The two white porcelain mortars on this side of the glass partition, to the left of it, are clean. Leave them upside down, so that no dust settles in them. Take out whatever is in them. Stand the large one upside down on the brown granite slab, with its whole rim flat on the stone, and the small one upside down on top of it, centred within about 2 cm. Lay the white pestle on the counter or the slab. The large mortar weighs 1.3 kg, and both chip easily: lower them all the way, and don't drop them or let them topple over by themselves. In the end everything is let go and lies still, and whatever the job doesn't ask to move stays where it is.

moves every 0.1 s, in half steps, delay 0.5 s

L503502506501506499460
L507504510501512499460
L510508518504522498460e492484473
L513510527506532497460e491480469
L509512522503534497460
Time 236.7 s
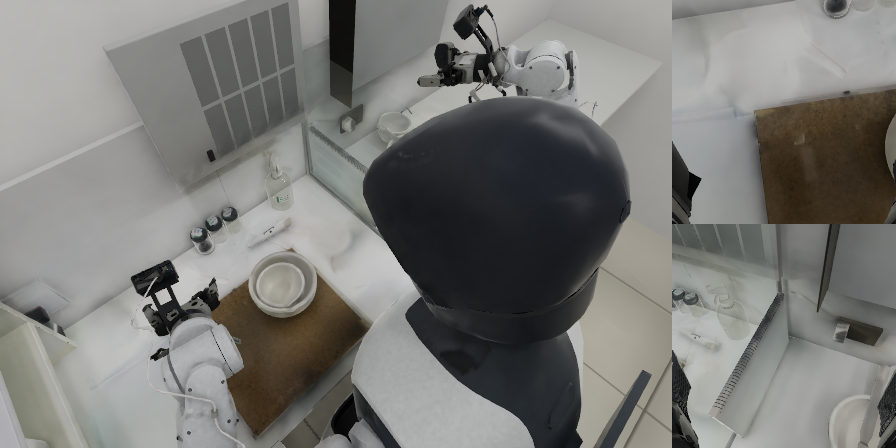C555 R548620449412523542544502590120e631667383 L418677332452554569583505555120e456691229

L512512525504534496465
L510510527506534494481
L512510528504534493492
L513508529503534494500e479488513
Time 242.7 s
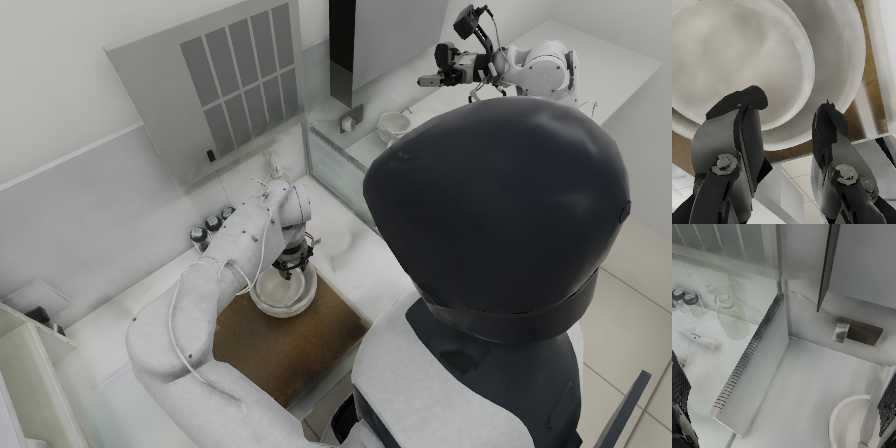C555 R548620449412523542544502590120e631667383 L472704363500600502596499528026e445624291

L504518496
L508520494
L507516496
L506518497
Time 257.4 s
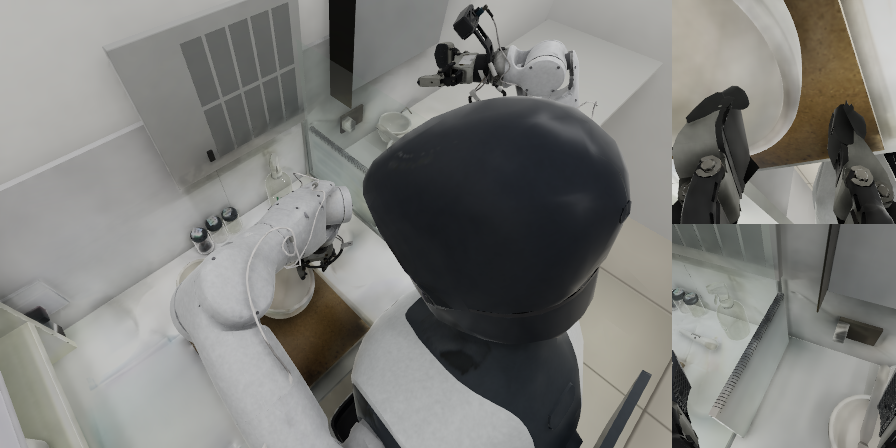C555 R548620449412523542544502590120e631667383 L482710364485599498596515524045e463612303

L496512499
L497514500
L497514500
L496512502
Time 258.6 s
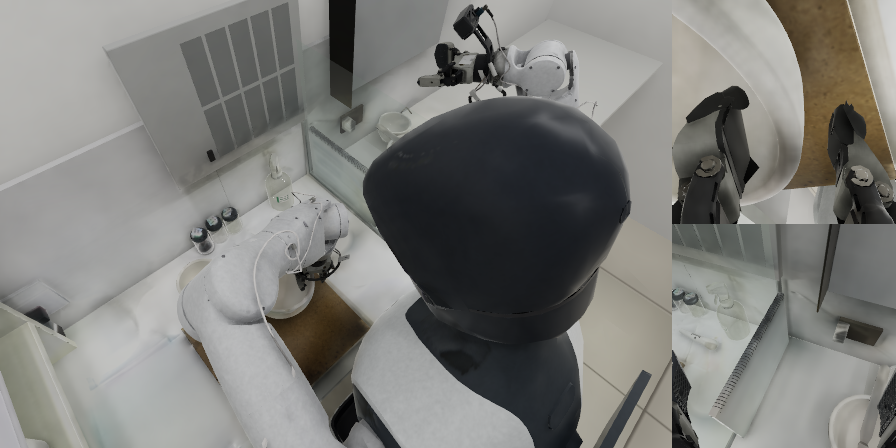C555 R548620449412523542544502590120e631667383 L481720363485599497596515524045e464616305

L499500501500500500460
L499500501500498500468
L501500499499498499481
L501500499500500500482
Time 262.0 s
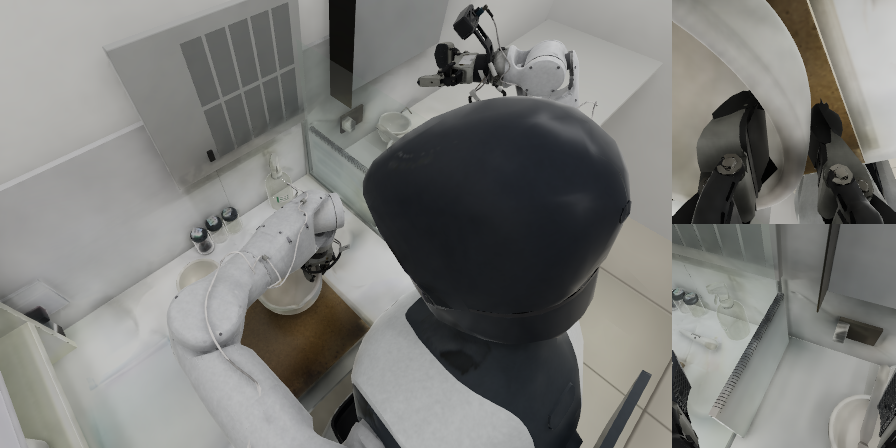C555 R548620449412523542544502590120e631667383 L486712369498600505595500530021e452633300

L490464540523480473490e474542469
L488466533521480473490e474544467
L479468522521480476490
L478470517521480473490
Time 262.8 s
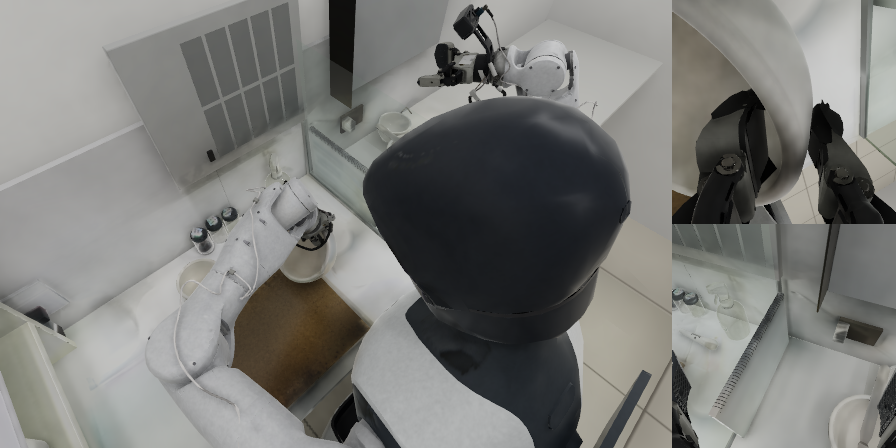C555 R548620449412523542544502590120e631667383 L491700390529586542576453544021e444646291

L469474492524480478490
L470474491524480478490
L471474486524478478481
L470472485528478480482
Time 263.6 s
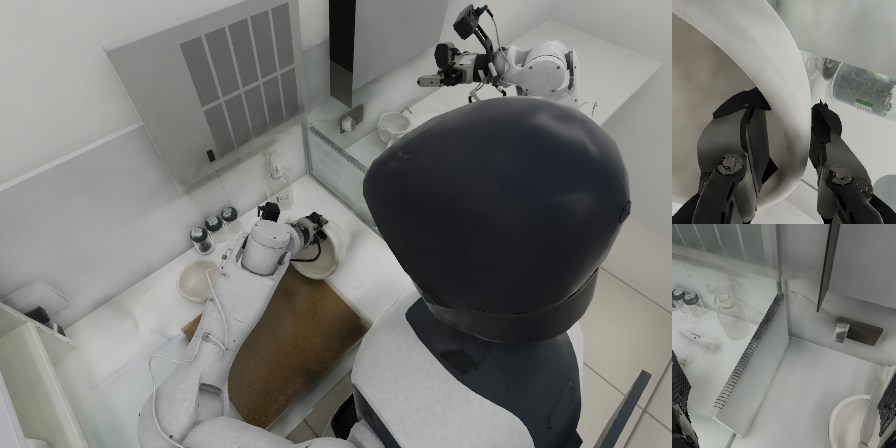C555 R548620449412523542544502590120e631667383 L491695390541555572533417545019e440669271

L474474458534476494490
L474474452534478496490
L476474444535478501490
L477472437537476505490
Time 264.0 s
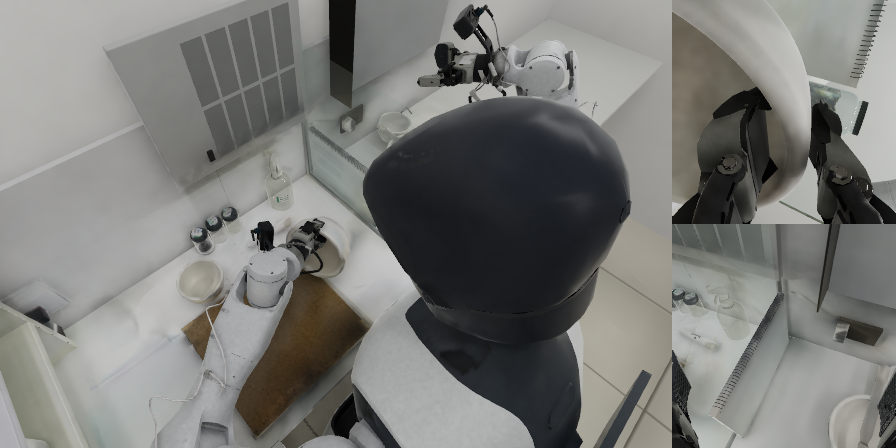C555 R548620449412523542544502590120e631667383 L489693386534536587511407534019e443679257

L483472428534478508490
L488474422533482512490
L496476441524490515490
L499476441523492516490
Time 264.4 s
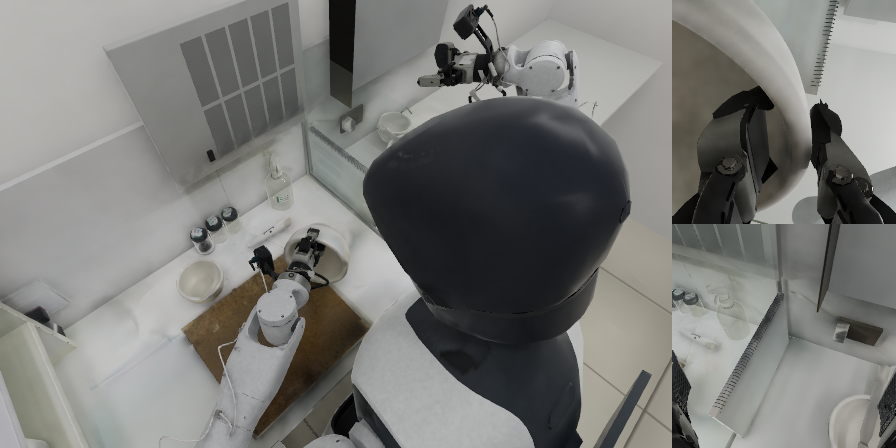C555 R548620449412523542544502590120e631667383 L486692378518515597496401516019e448686242

L498470429529488519490
L500474428527488521490
L508480428525490524490
L510478426526492525490
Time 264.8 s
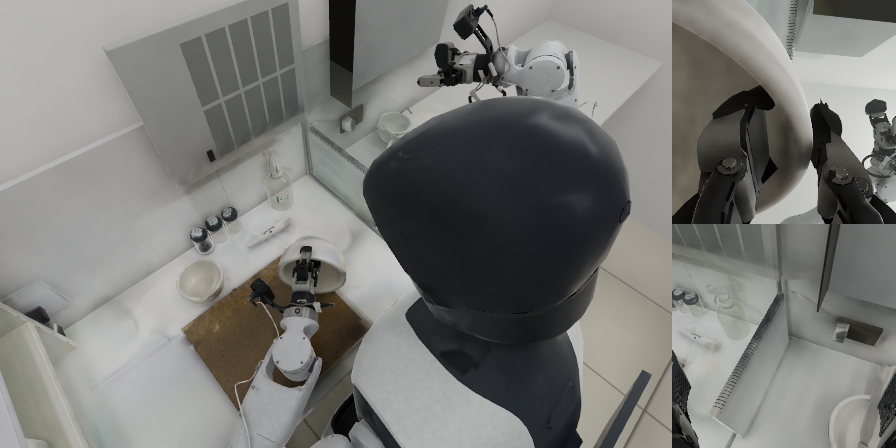C555 R548620449412523542544502590120e631667383 L482692365501500600491400500019e453688228

L513480432525494524490
L517478459516500524490
L519484468513502524490
L518480467516502527490
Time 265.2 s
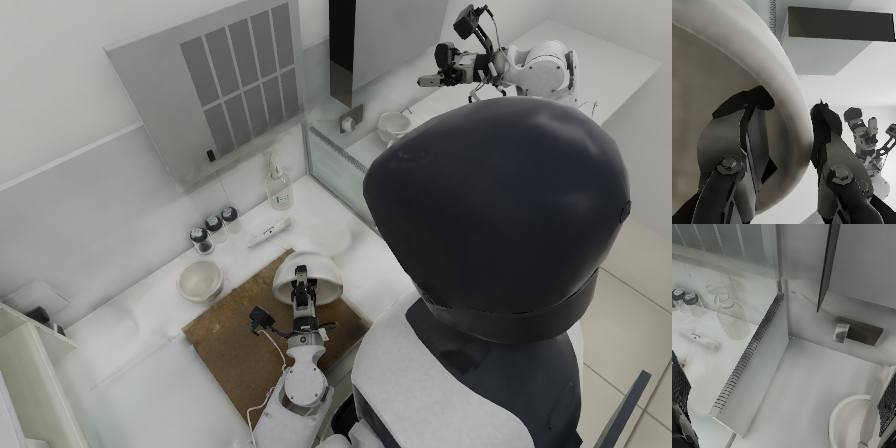C555 R548620449412523542544502590120e631667383 L479692352485486598494401485020e457687219

L519484468515504525490
L524484475512506525490
L525486482508506524490
L524490487505506524490
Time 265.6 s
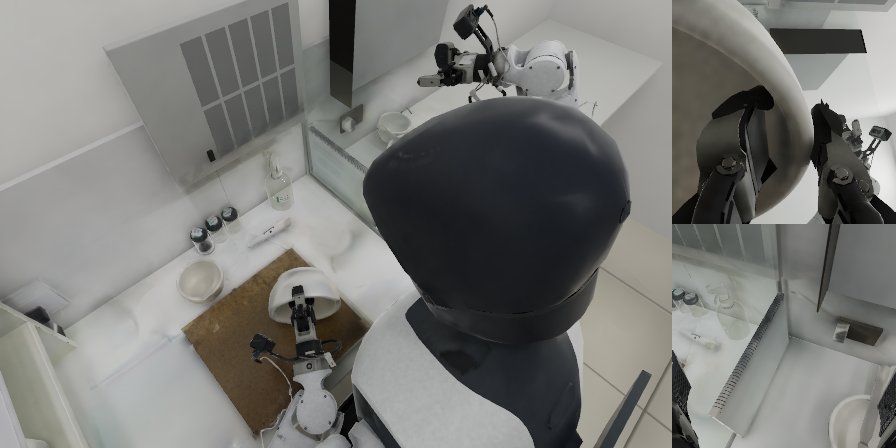C555 R548620449412523542544502590120e631667383 L478694343477478595497403477020e460686213

L524494490505508524490
L525498491503508525490
L524502492502508524490
L522506491500508523490
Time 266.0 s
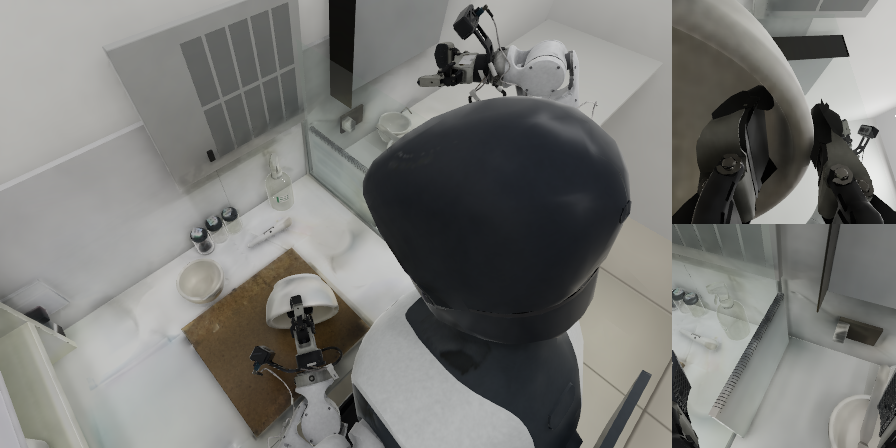C555 R548620449412523542544502590120e631667383 L477694338473472592499404471020e462687211

L524508492499508524490
L524512495498508526490
L523512497496510524490
L523512497495510523490
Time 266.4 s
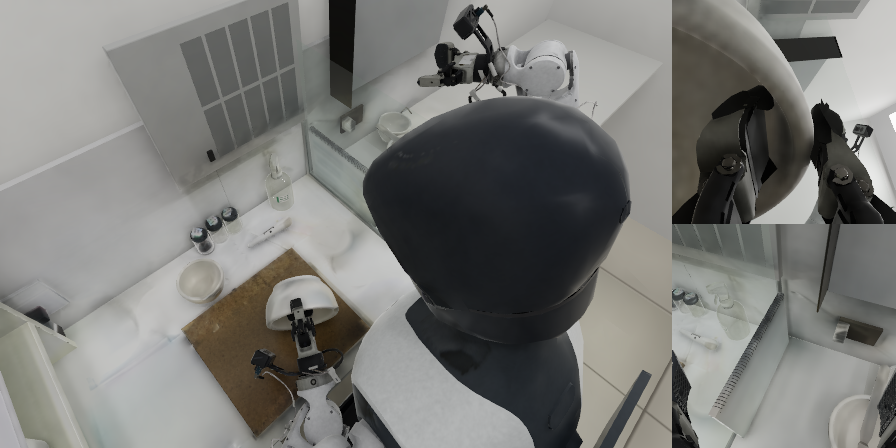C555 R548620449412523542544502590120e631667383 L477694337472469591500405468020e463687210

L524512495493510524490
L525512497493510524490
L525512497493508524490
L524512495493508524490
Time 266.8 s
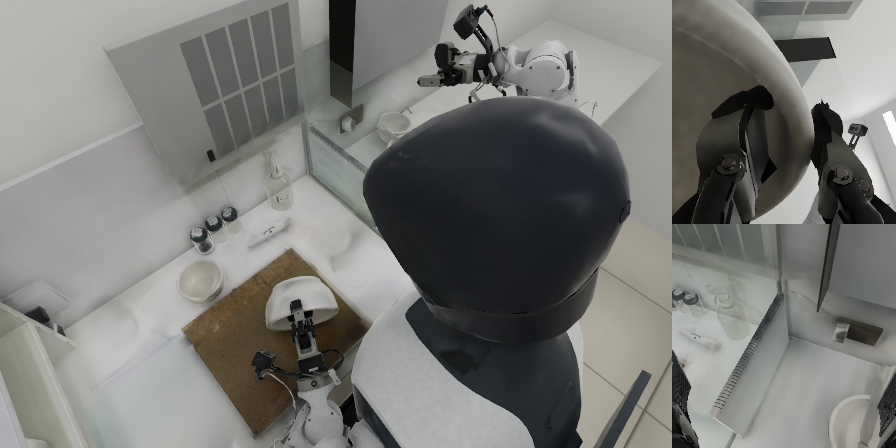C555 R548620449412523542544502590120e631667383 L477694337472467590500406466020e464688211

L524512495493510524490
L524512495493510524490
L527514484493510524509
L528516474492508523500
L532518461491508521500
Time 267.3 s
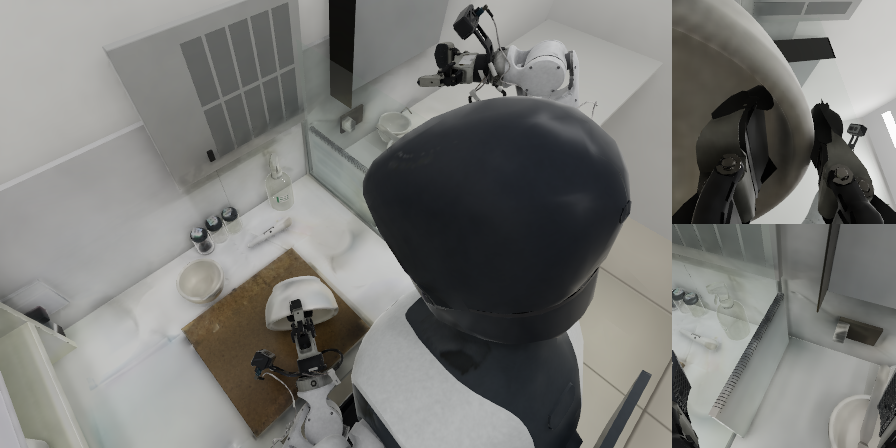C555 R548620449412523542544502590120e631667383 L477694337472467590500406466020e464687210

L537520453491510521500
L540522450491512521500
L541522451491512521500
L540522452489512523509
L541522454491512521500
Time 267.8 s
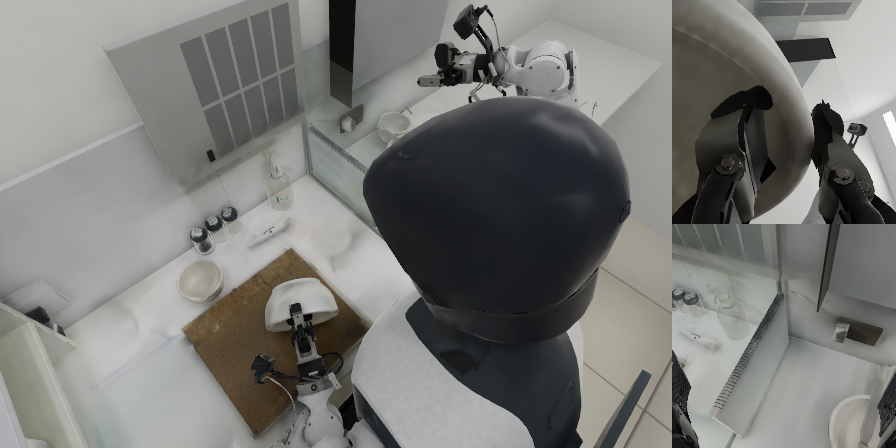C555 R548620449412523542544502590120e631667383 L477695333471468590501406467022e464685208

L541520454493514521500
L544518454493514521500
L543516455493514524500
L543512461495516523509
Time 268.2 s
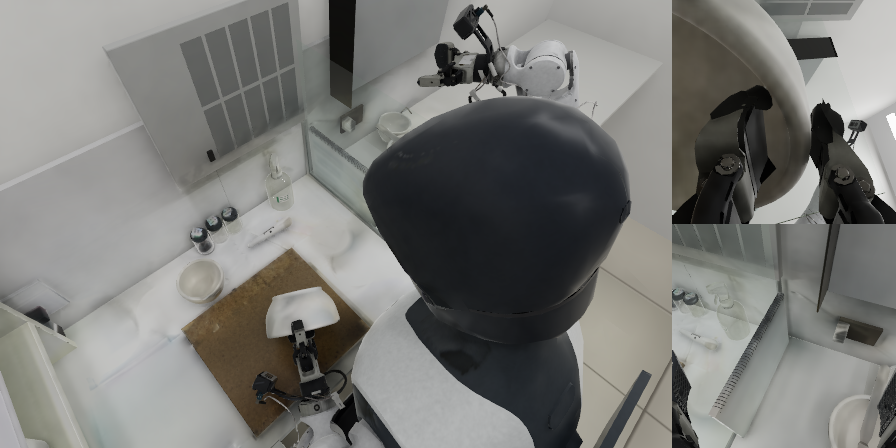C555 R548620449412523542544502590120e631667383 L479698324470471591500405470022e464680203

L539504477499516521500
L541498481499516521500
L543496481499516521500
L546494481502518521500
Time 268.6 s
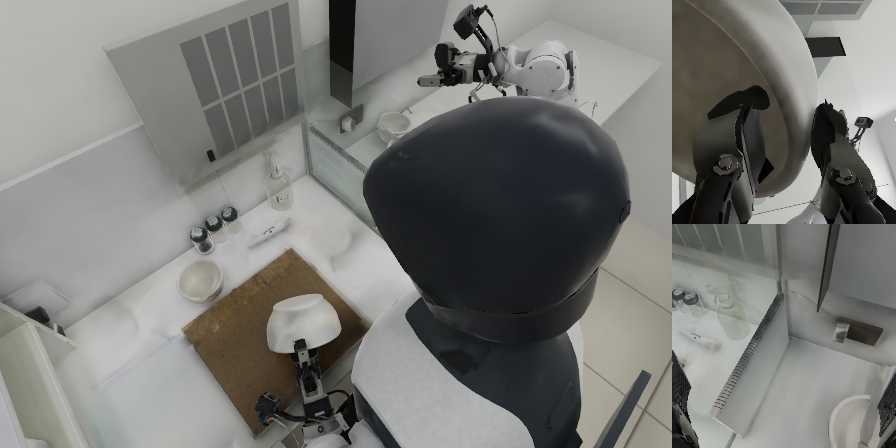C555 R548620449412523542544502590120e631667383 L480702315470474592500404473025e464676199

L545490485502520521500
L544488492502520521500
L545486493502520521509
L547486492503520520500
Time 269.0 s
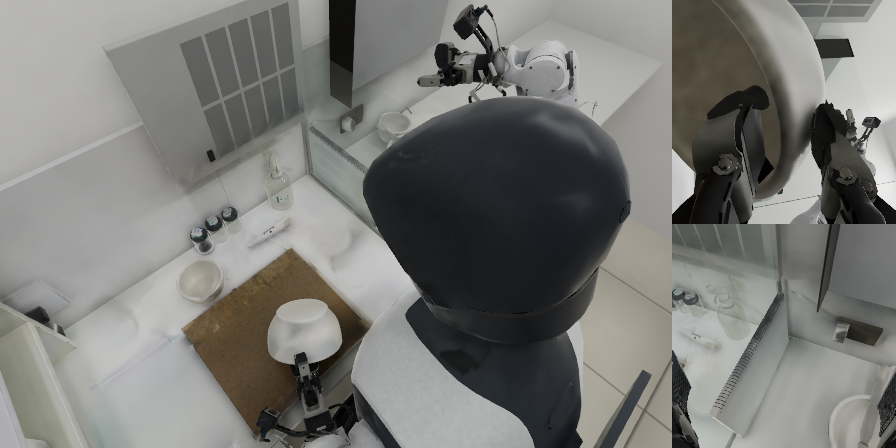C555 R548620449412523542544502590120e631667383 L480707309468478592501403477026e464674197

L546488489503520520500
L545486491502520521500
L545486493502520521500e490488499
L545482496505520521500e492490500
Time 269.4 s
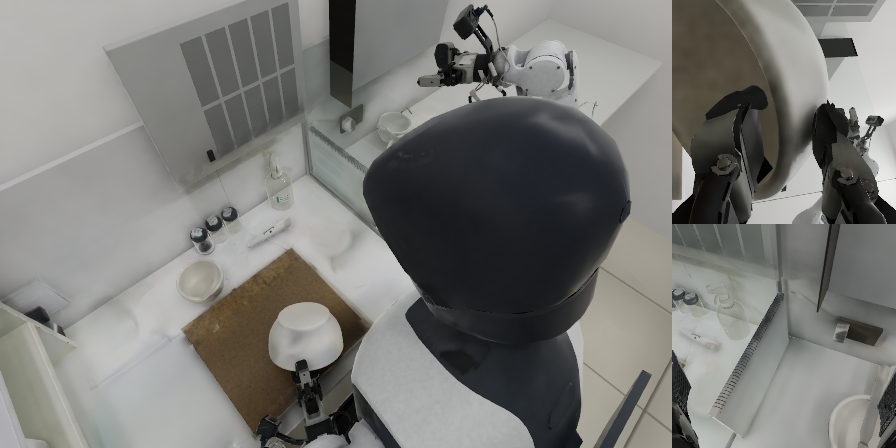C555 R548620449412523542544502590120e631667383 L481708307468479592501403478026e464673196

L545480502505520521500
L544478503505520521500
L544478503505520521500
L544478503505520521500
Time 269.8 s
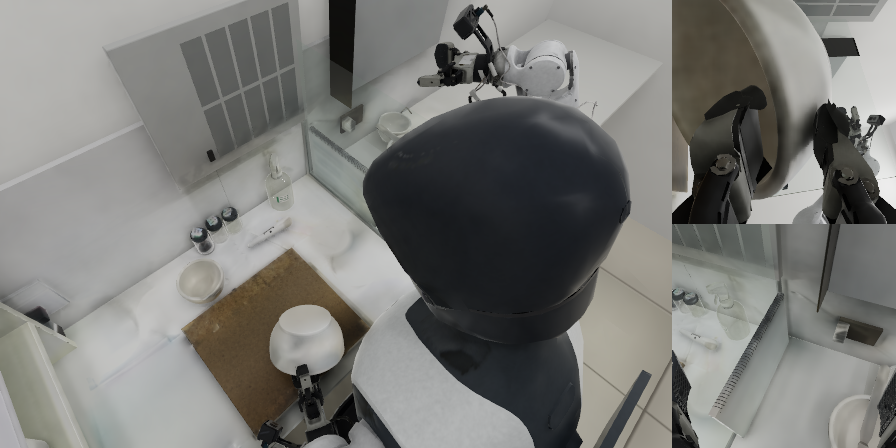C555 R548620449412523542544502590120e631667383 L481710304468480593500402479028e464672196

L544478503505520521500
L530484501503514514509
L518488501503508508500
L513490501503506506500
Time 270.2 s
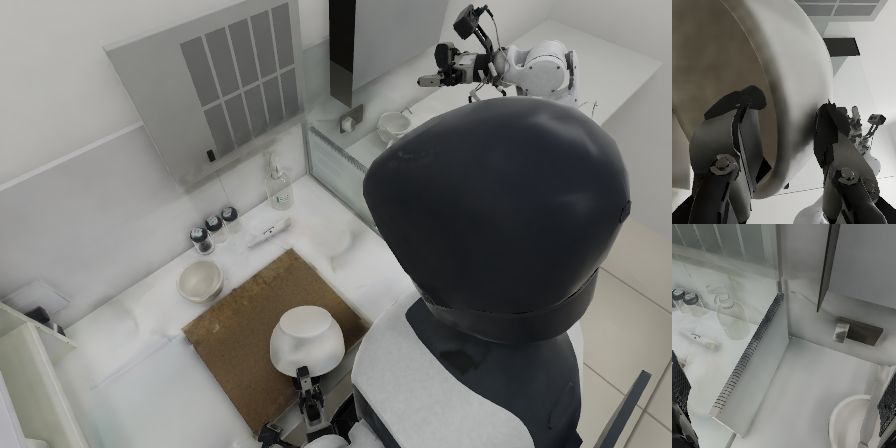C555 R548620449412523542544502590120e631667383 L481710304468480593500402479028e463672196

L507494501
L504496501
L503498500
hold
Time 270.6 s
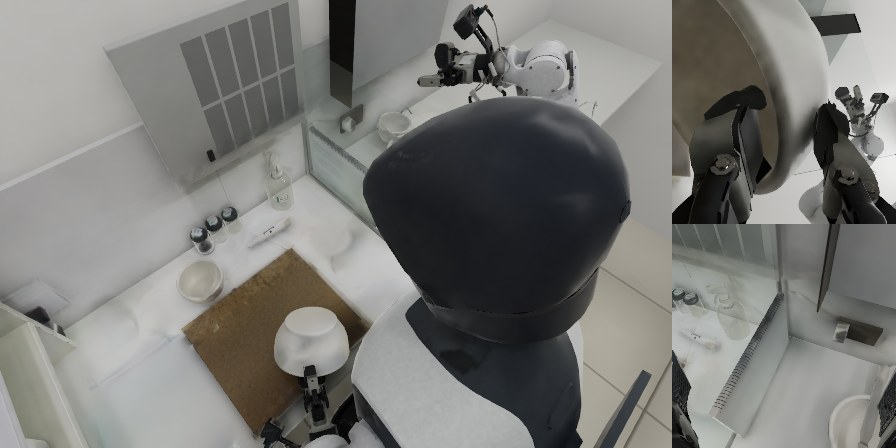C555 R548620449412523542544502590120e631667383 L485708305476477594506403477028e463671196

hold
hold
L500504492493500499540
L500508483487500496540
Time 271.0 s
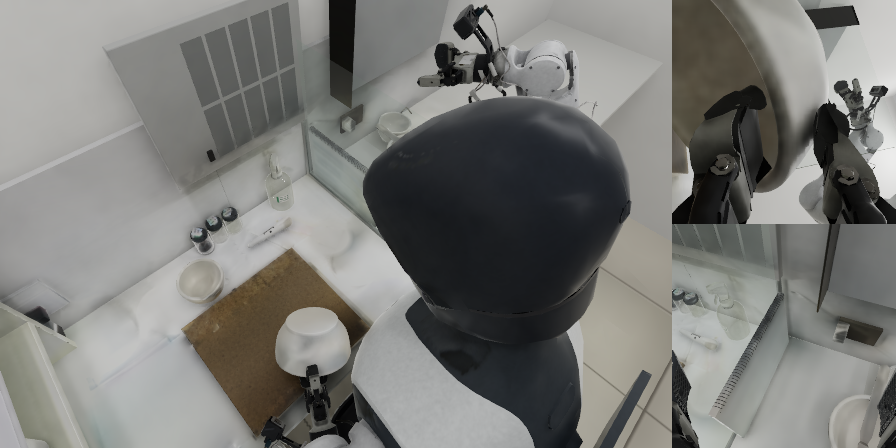C555 R548620449412523542544502590120e631667383 L486707305478475594507403476028e463671196

L498504484487500496540
L501494490490500499540
L501488493491500497527
L501490496491500497512
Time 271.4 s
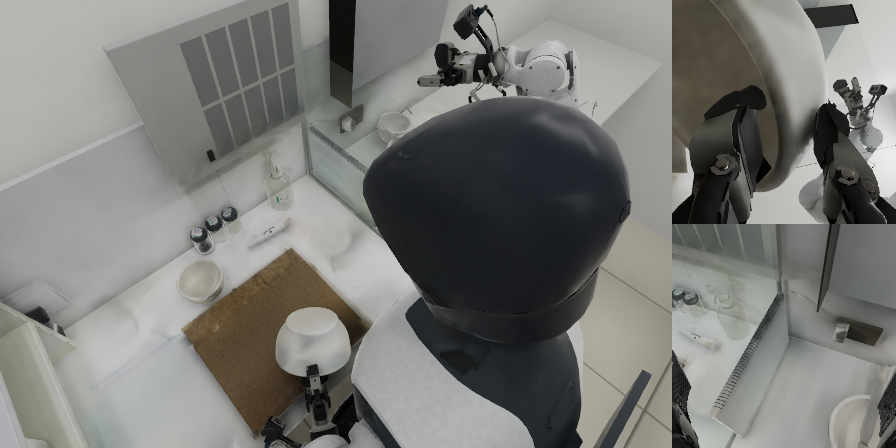C555 R548620449412523542544502590120e631667383 L486707304479476595507403477040e462670195

L504502496490502496500
L506516494487502496500
L504530493484502496500
L504538493484500496500
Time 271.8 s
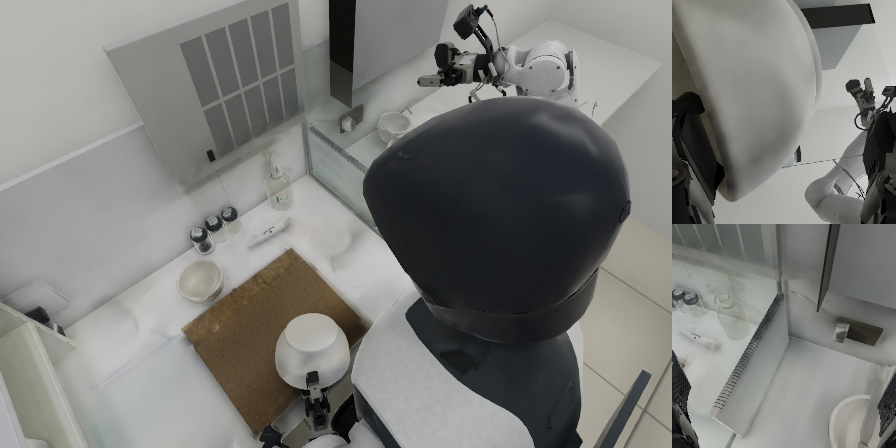C555 R548620449412523542544502590120e631667383 L486707302478485596505401486099e460665195

L506542494483500498500
L506546497483502498500
L506540500484502496500
L503534500487500496500
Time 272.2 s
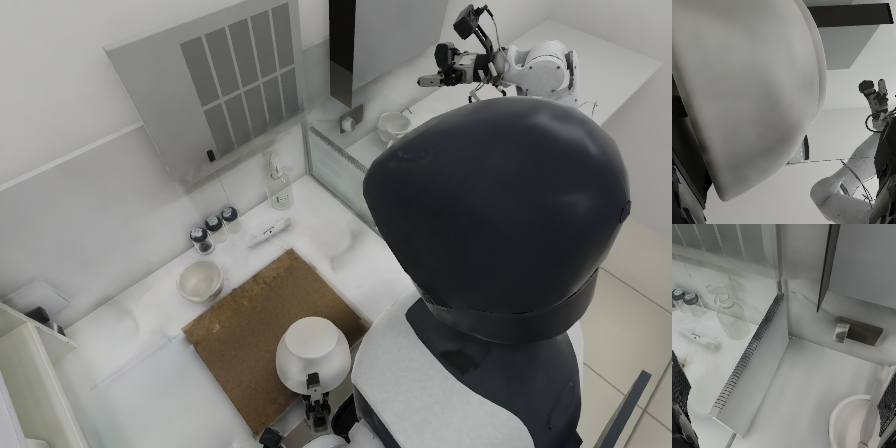C555 R548620449412523542544502590120e631667383 L487710300480494598503400494101e458662194

L504526501491500497500
L506524503493500499500
L503520503
L500520503
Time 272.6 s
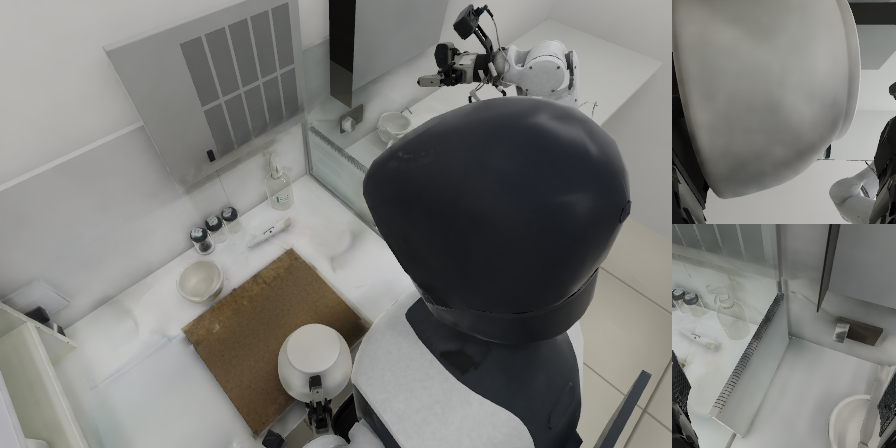C555 R548620449412523542544502590120e631667383 L488719299481506598501400507101e458662194

L499518501
L499516501
L499516501
L499514501
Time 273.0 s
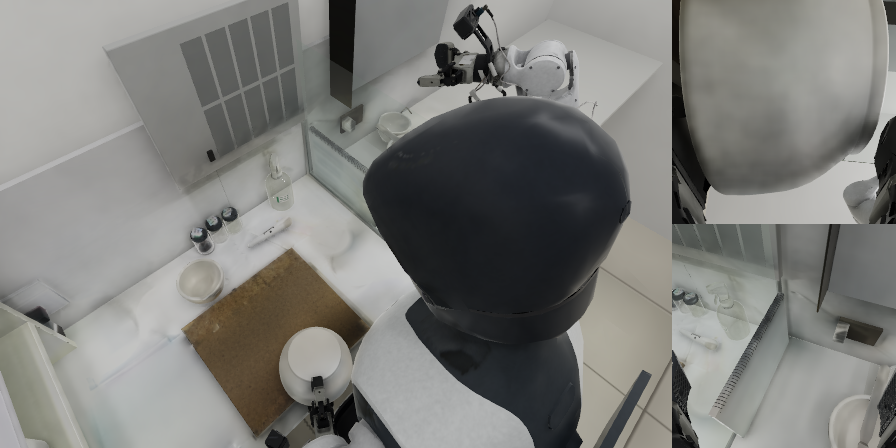C555 R548620449412523542544502590120e631667383 L489724299482512598500401512101e459663195

L497512500
L497512497
L500512486
L501512473
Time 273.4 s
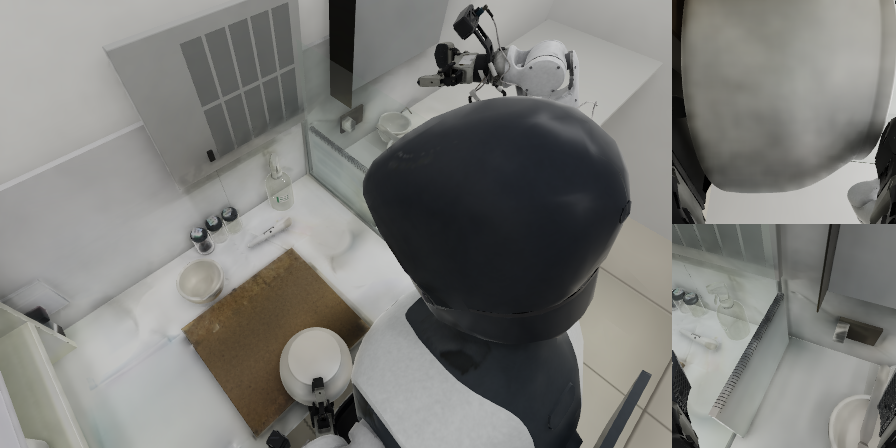C555 R548620449412523542544502590120e631667383 L489727299482511598500401511102e460665195

L502510466
L502508469
L504508473
L502508480
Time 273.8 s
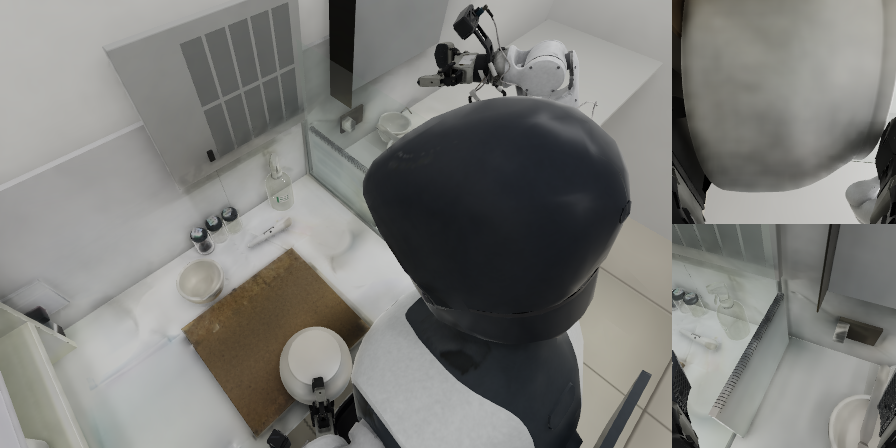C555 R548620449412523542544502590120e631667383 L489727299482510598500401510101e460665195

L501506484
L498502484
L500502483
L501500484
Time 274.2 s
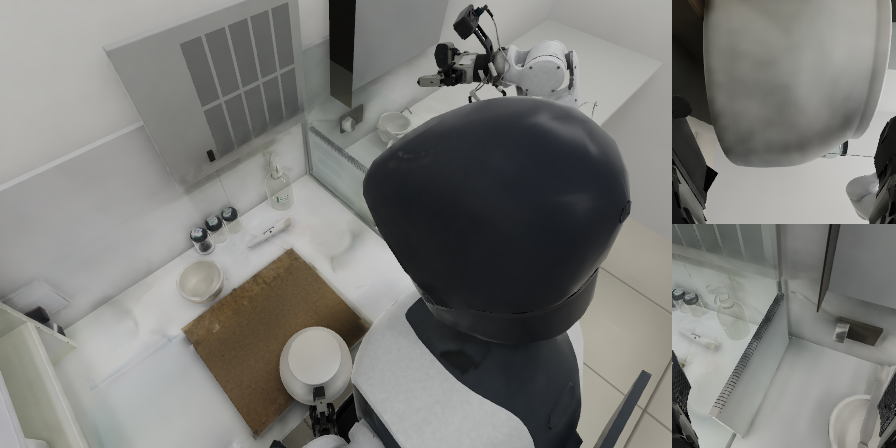C555 R548620449412523542544502590120e631667383 L490727294482510598500401510101e460664194

L501500487
L501500490
L498502493
L498504496
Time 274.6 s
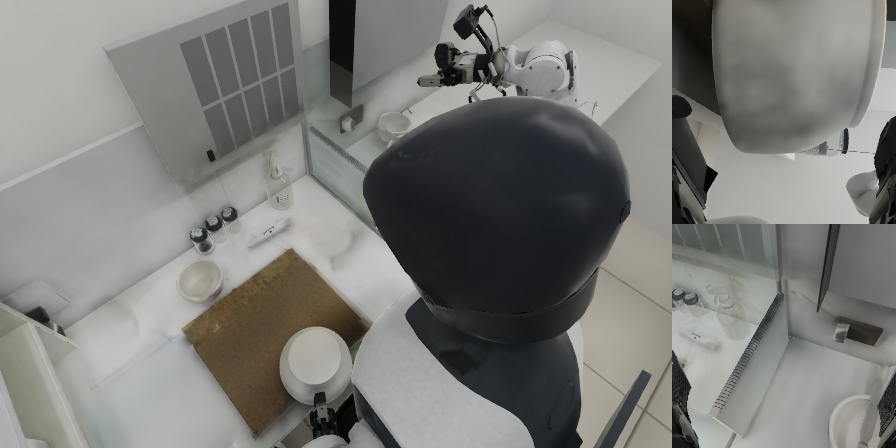C555 R548620449412523542544502590120e631667383 L490727291482510598500401511101e459662193

L497506497
L497506497
L497506497
L499504499
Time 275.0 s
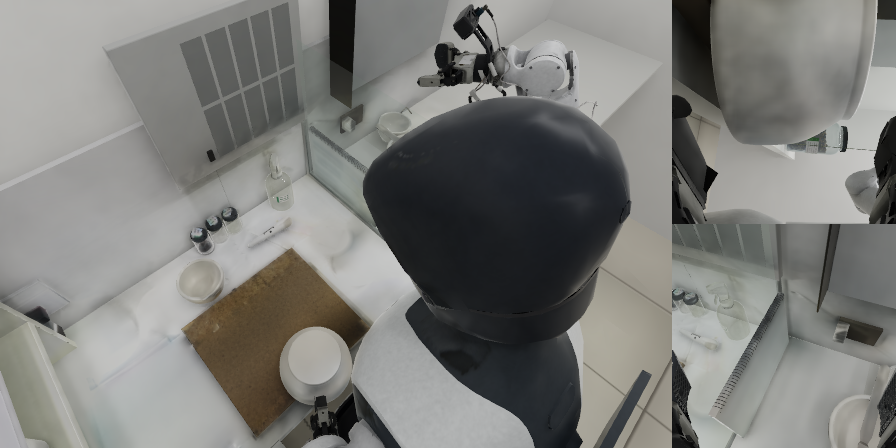C555 R548620449412523542544502590120e631667383 L491726290482511598500401511101e459661193

hold
hold
hold
hold
L503496500500500500460
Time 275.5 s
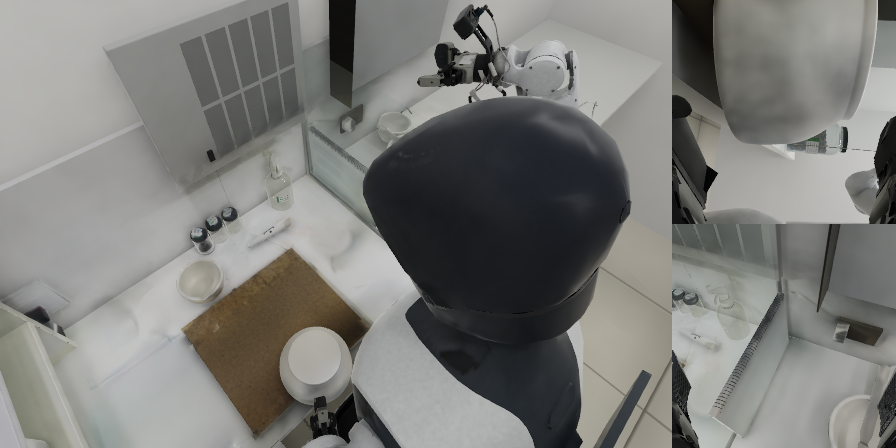C555 R548620449412523542544502590120e631667383 L491726290481511598500401511101e459661193

L506492500500500500460
L513484504500500500460
L516480504500500500474
L510482513500500500486
L503488517500502500495
L495492534
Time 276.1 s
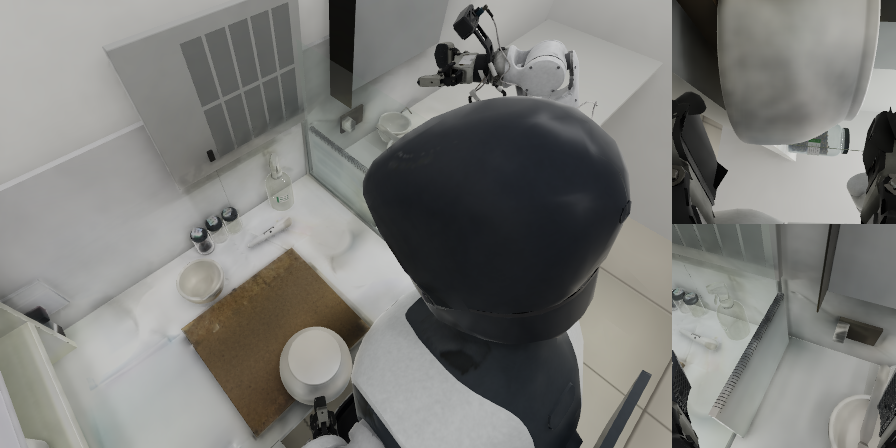C555 R548620449412523542544502590120e631667383 L491726290481512597500401512068e459661193

L488494547
L481490560
L480490564
L480490567
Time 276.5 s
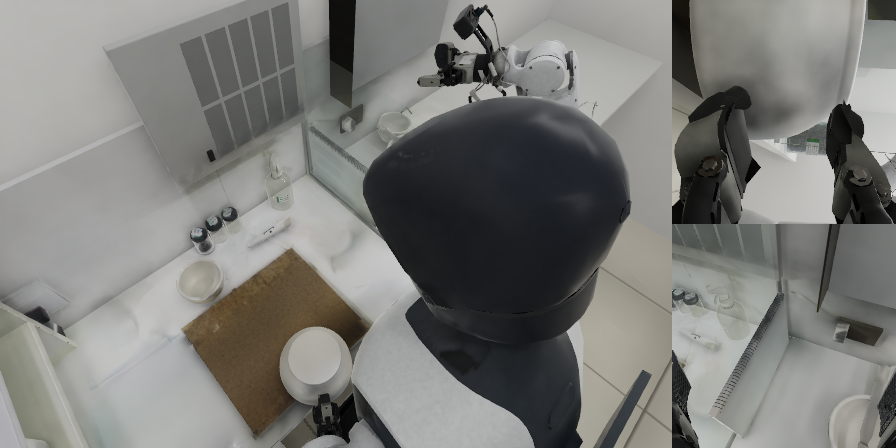C555 R548620449412523542544502590120e631667383 L493724291481512597500401513043e459661193

L480490567
L479490566
L481488560
L487490543
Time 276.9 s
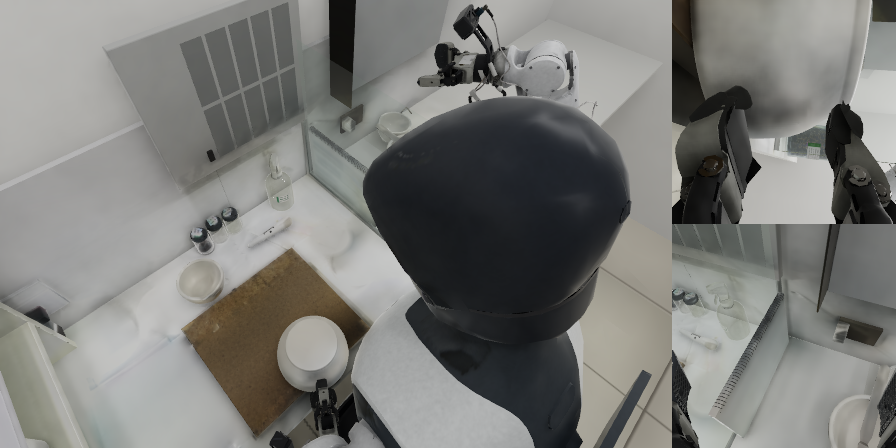C555 R548620449412523542544502590120e631667383 L490724301482513597500401514042e459665195

L489492534
L491496530
L491494527
L492496523
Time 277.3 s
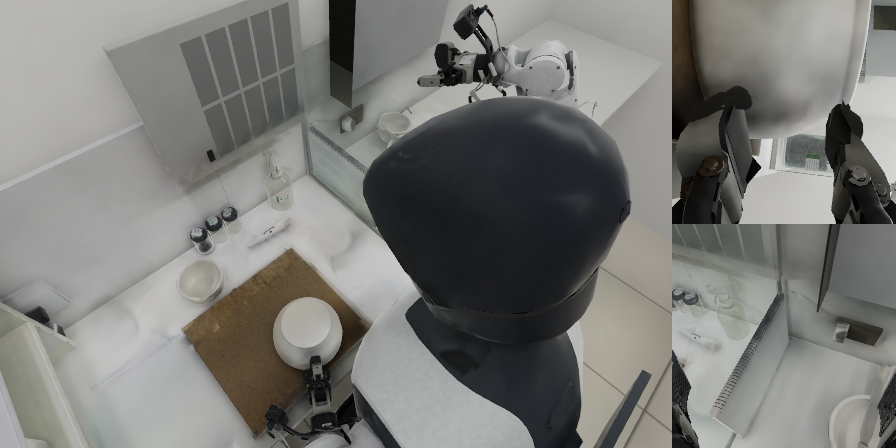C555 R548620449412523542544502590120e631667383 L487724312482513597500401513042e460670197

L492496520
L495496514
L496496513
L495498514
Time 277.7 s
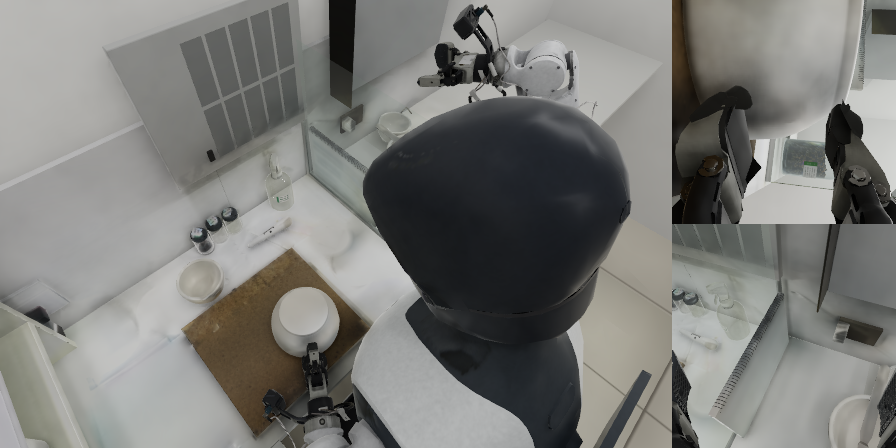C555 R548620449412523542544502590120e631667383 L485723319482512598500401513042e460674200

L495496514
L495496514
L496496510
L497498506
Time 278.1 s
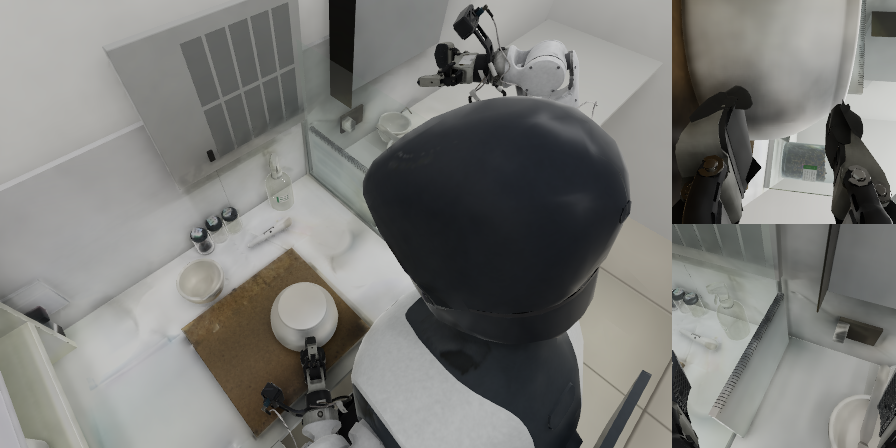C555 R548620449412523542544502590120e631667383 L484723322482512598500401512042e460676201

hold
hold
hold
hold
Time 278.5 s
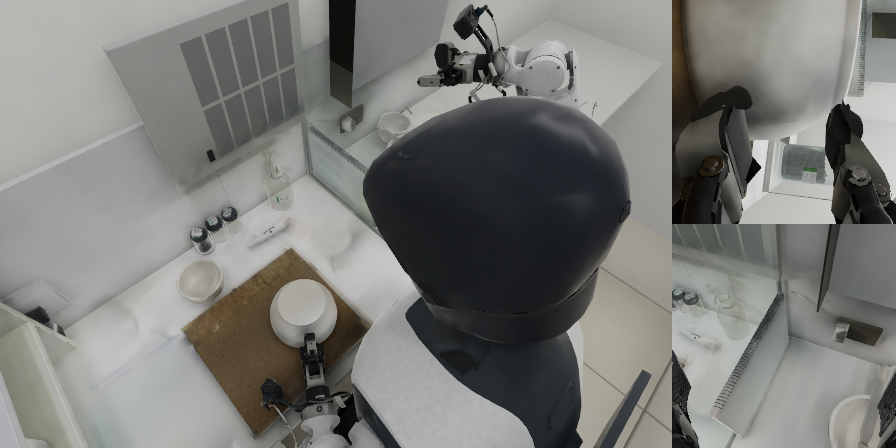C555 R548620449412523542544502590120e631667383 L484723324482512598500401512042e460677202

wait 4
L503486494501498501500
L505474489502498504500
L515452484503500517500
L521436484505500527500
L524436492506500531500
L521440501508500532500
L519446509506500534500
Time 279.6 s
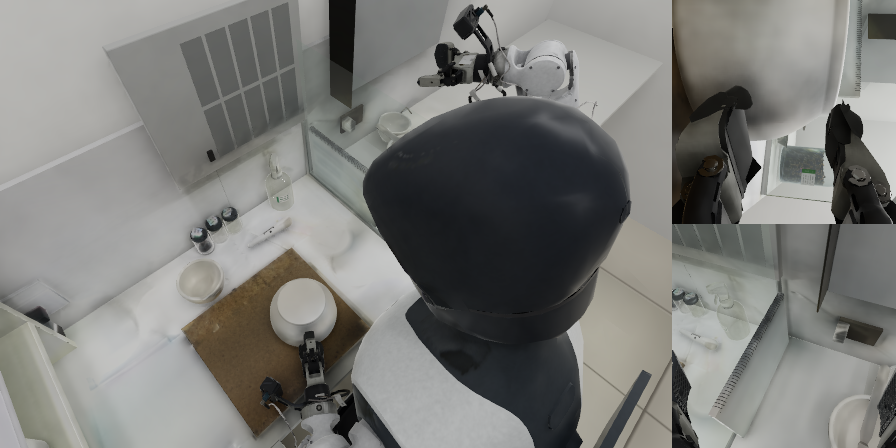C555 R548620449412523542544502590120e631667383 L484720324481510598502401511042e461676201

L517450517504502534500
L509454528501504534500
L504458537498506534500
L493466551495506534500
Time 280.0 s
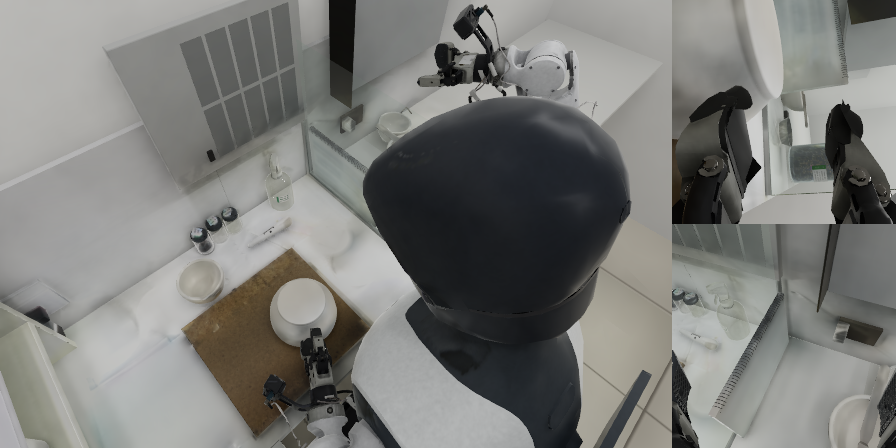C555 R548620449412523542544502590120e631667383 L487706323479500598526404506042e460675200

L483472561489504534500
L476478566488502530500
L475484567489502526500
L477490556491502521500
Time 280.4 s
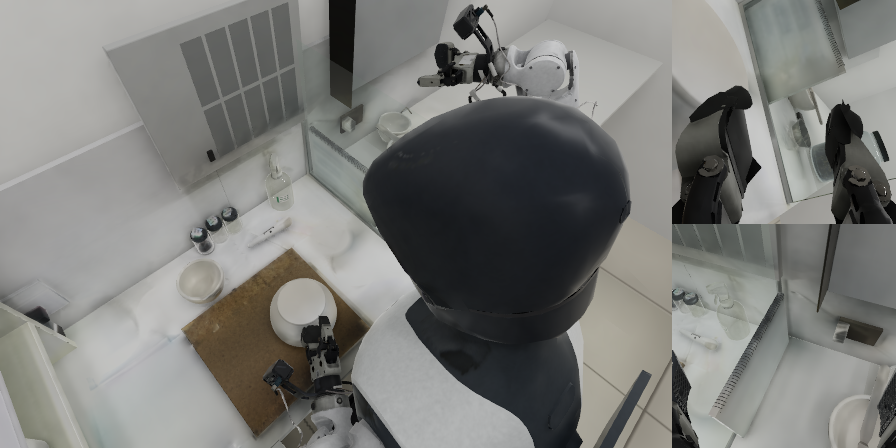C555 R548620449412523542544502590120e631667383 L488697329483495598551414505042e460677203

L473496554491500519500e478516549
L470502560489500520500
L470504566488500521500
L482502539493500513500
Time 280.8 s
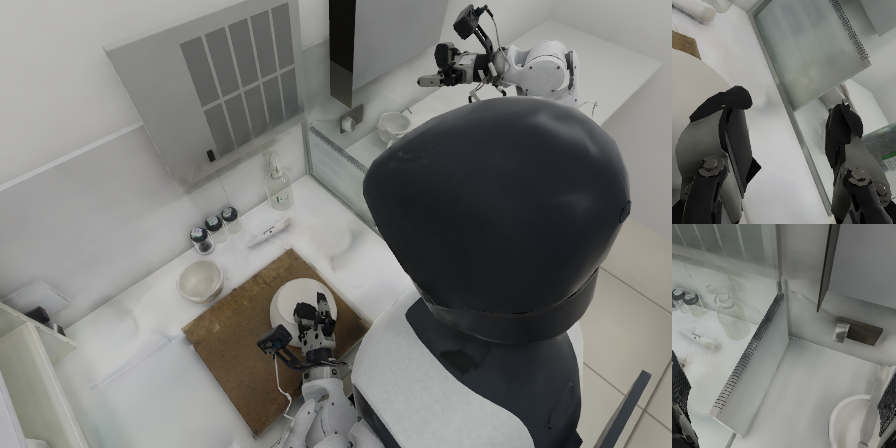C555 R548620449412523542544502590120e631667383 L485694340486501599567426510042e457681209

L480504536493498510500
L470514549486498512500
L463510562486498514500
L474504539493498510500
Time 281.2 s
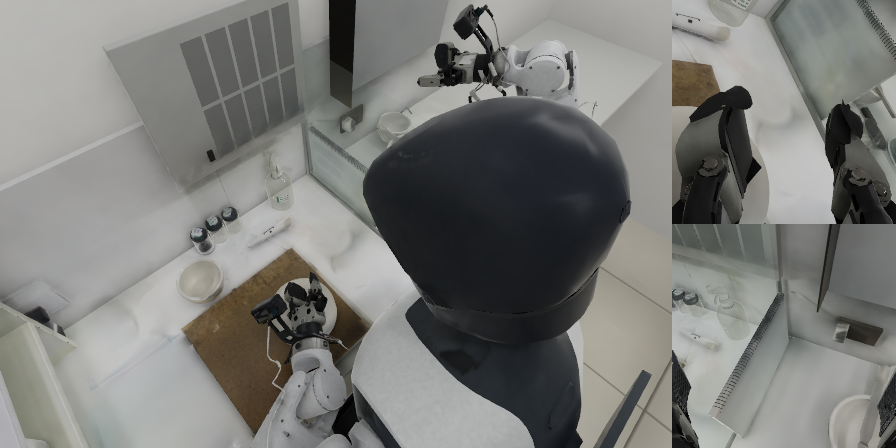C555 R548620449412523542544502590120e631667383 L478694354485508599578440517042e454685220

L470508535490498507500
L460520542482496505500
L449514551482494505500
L468504530489498503500
